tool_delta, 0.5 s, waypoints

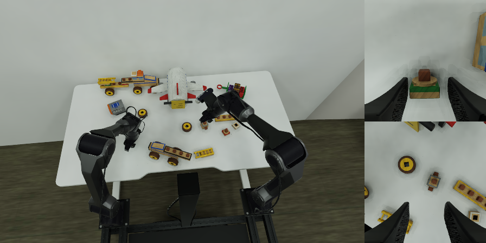R 112 817 501, -19 94 29, 77 -4 64, 43. L -260 987 453, -20 98 6, 24 -1 97, 49. Camera 1007, -1 87 50, 100 1 0

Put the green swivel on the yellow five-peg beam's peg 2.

R500500500500500500501 L500498502500500499451
